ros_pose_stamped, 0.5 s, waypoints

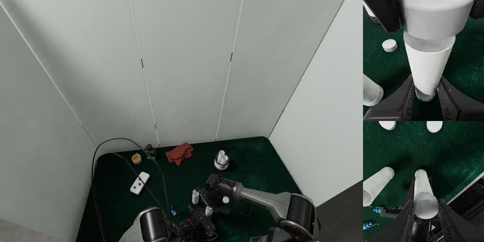R 169 -96 146, -3 -3 -100, -71 -70 4, 34. L 167 -90 47, 50 -71 -49, -82 -57 -1, 31. Camera -80 37 975, 70 -4 -71, -8 -100 -3
right_pose: {position: {x: 0.1690, y: -0.0964, z: 0.1464}, orientation: {x: 0.922, y: -0.386, z: -0.008, w: 0.017}}
right_gripper: {position: 0.0336}
left_pose: {position: {x: 0.1667, y: -0.0897, z: 0.0472}, orientation: {x: 0.763, y: -0.404, z: 0.450, w: 0.229}}
left_gripper: {position: 0.0312}

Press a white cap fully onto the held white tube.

right_pose: {position: {x: 0.1700, y: -0.0951, z: 0.1365}, orientation: {x: 0.922, y: -0.387, z: -0.007, w: 0.012}}
right_gripper: {position: 0.0000}
left_pose: {position: {x: 0.1668, y: -0.0900, z: 0.0473}, orientation: {x: 0.763, y: -0.404, z: 0.450, w: 0.229}}
left_gripper: {position: 0.0000}
